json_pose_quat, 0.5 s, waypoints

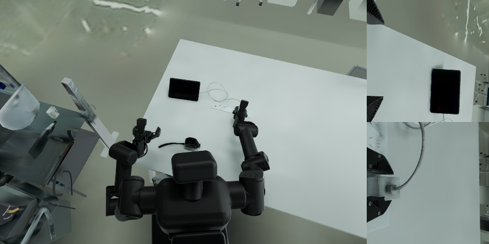R 685 -408 40, 76 -29 -58, -36 -93 -1, 35. L 481 219 208, 80 -14 -59, -16 -99 1, 108. Camera -154 34 1383, 49 -1 -87, -4 -100 0
{"right": {"position": [0.685, -0.408, 0.040], "rotation": [0.082, 0.873, -0.163, 0.452], "gripper": 0.035}, "left": {"position": [0.481, 0.219, 0.208], "rotation": [0.040, 0.888, -0.070, 0.453], "gripper": 0.108}}

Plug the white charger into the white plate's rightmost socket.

{"right": {"position": [0.677, -0.406, 0.020], "rotation": [0.084, 0.881, -0.163, 0.436], "gripper": 0.000}}
